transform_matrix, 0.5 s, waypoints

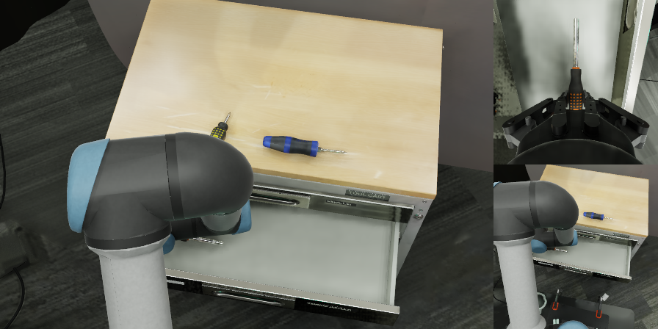R 470 290 -150, 0 0 -100, -100 -1 0, 28. Camera -178 -24 1294, 51 10 -86, 19 -98 0
matrix: 0.008 -1.000 0.003 0.470 -1.000 -0.008 -0.002 0.290 0.002 -0.003 -1.000 -0.150; gripper: 0.028

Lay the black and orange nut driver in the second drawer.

matrix: 0.009 -1.000 0.003 0.470 -1.000 -0.009 -0.004 0.291 0.004 -0.003 -1.000 -0.182; gripper: 0.000
